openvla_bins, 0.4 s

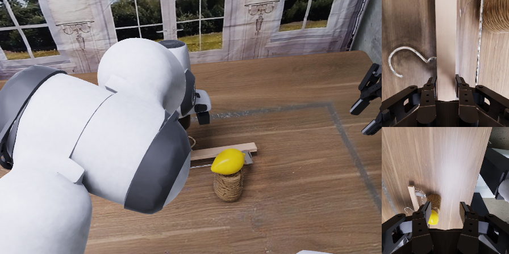R 344 -18 753, -37 64 67, 16 75 -64, 45. L -33 79 1026, 4 79 61, 17 60 -78, 26. Camera 879, 0 -64 -77

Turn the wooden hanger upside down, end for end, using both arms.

129 128 128 128 128 128 136 128 130 130 129 128 128 1
